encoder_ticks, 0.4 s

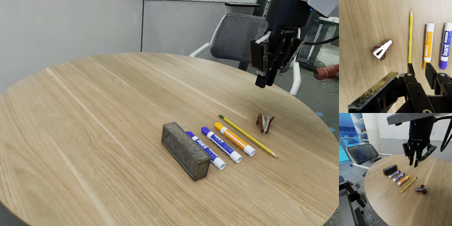R joints -16 31 13 -111 -11 142 3, 623 -44 148, 0 -1 -100, -1 100 -1, 24. Camera 353 387 323, 69 -50 -52, -53 -84 11
1863,2405,2194,787,1928,3667,2079,24

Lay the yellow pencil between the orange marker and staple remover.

1863,2401,2195,786,1931,3663,2075,24
